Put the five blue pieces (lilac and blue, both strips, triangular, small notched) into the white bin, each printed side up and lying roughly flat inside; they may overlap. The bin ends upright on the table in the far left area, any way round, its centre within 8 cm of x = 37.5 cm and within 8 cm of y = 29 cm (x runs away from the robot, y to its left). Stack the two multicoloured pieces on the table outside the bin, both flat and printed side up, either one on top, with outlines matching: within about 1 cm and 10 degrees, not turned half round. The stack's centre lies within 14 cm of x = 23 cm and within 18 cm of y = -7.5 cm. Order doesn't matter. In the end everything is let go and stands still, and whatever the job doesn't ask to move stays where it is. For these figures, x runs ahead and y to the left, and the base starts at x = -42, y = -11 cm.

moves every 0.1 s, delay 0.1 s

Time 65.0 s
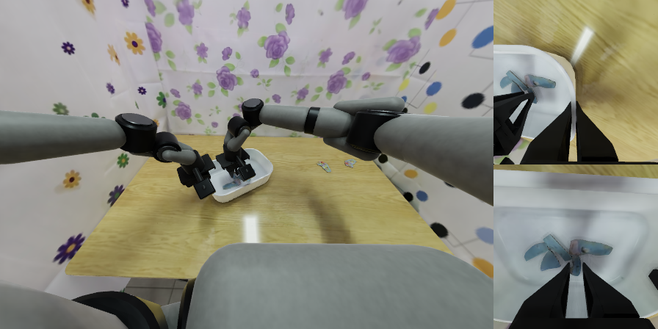C546 R491602334500600499416499445031e565532305 L468598318515599508416517449005e423505248

R515434505502505499520
R542452512502512499506
R561475516502516499500
R576494518500522499500
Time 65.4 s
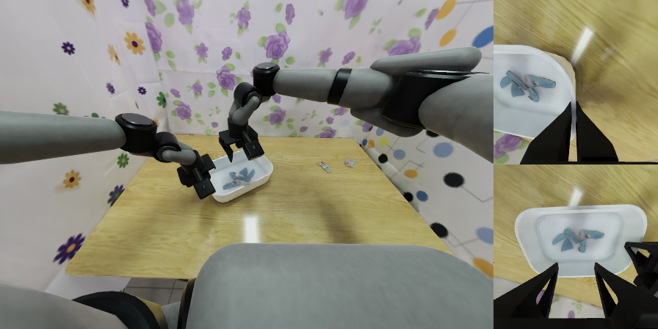C546 R500581336500600500412500453060e572518300 L468598318515599508416517449005e423505248

R577498517500525499500
R575497514500526500500
R572497513500527500500
R572501514500528500500
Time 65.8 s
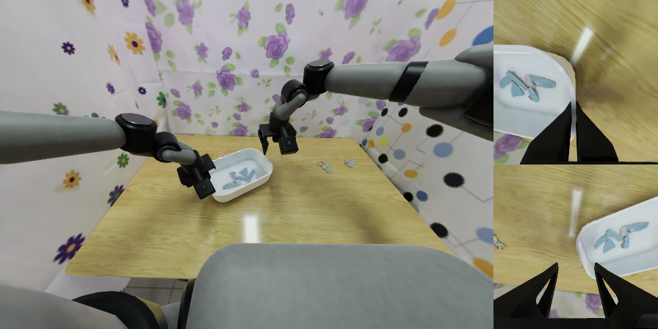C546 R530581343500600500401500487060e592513290 L468598318515599508416517449005e423505248

R572504514500529500500
R571508512500530500500e532505473
R571511512500530500500e529509476
R573517510499530499500
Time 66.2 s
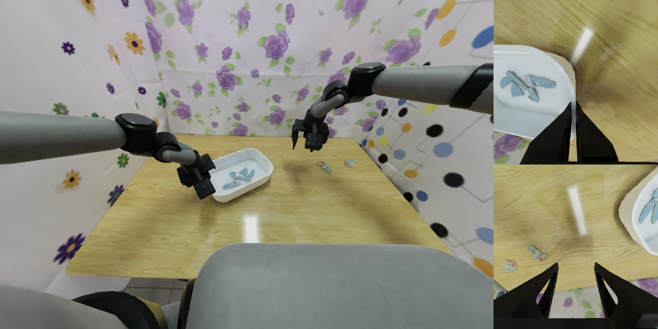C546 R558582349499600501404499528060e604512279 L468598318515599508416517449005e423505248

R572517510499529499500
R571514512499528500500
R568514511499526500500e514513491
R561513510500523500500e513515495
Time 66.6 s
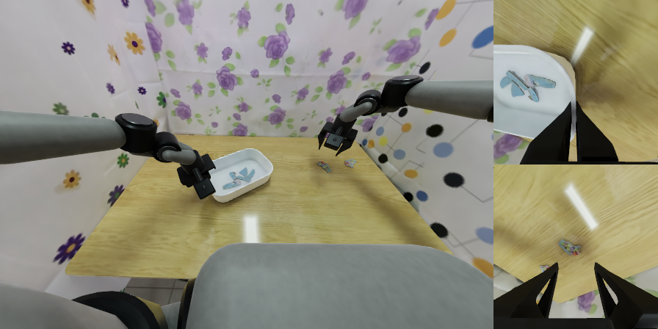C546 R586588354500600501422500563060e611514273 L468598318515599508416517449005e423505248

R559515506499520499500
R553517505498517500500
R548513507499515500500
R538515507499511500500
